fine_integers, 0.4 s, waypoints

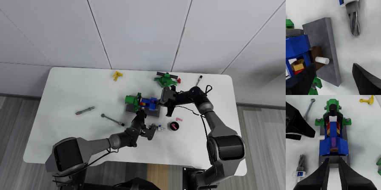R 358 -120 133, 10 62 -78, 99 -16 0, 16. L 280 -17 69, 57 -14 -81, -76 28 -58, 70. Camera 58 -45 958, 38 3 -92, 5 -100 -1
35814,-11990,13322,-19856,-16929,-7034,1575,28024,-1721,6879,-15428,21678,-6434,7004

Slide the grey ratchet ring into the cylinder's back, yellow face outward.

36093,-11114,13231,-20364,-17389,-6396,0,28012,-1732,6863,-15427,21688,-6422,7048
